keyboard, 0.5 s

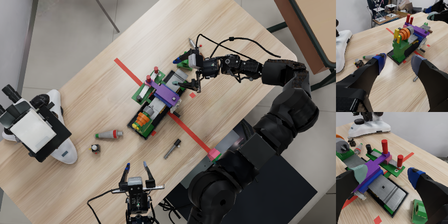R 25 1229 436, -95 32 -3, -2 1 100, 72. L -102 1183 107, -8 26 96, 100 0 9, 44. Camera 1402, 0 97 23, 100 0 0

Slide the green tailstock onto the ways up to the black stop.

R> d63 f14 w35 e6 l11 L> x1
